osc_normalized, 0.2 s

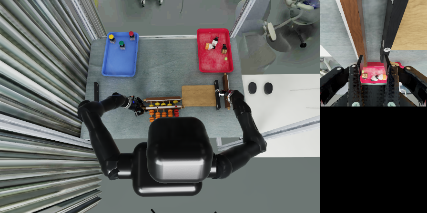R 475 -398 87, 56 1 -83, -2 100 0, 43. L 365 135 27, -1 -63 -78, 99 8 -8, 21. Camera 8 14 1247, 30 2 -96, 1 -100 -2

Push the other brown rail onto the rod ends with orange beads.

[0.003, -0.019, -0.004, 0.000, 0.002, -0.013, 0.01, 0.000, 0.000, 0.000, 0.000, 0.000, 0.000, 1.00]
